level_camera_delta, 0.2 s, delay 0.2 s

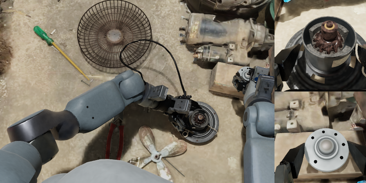R 378 1090 422, 14 70 70, 98 -1 -20, 67. L 212 1156 281, 81 55 -22, -27 1 -96, 81. Camera 1203, 0 95 32, 100 0 0

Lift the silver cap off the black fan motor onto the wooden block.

R499515503500499500484 L464474508500500499509
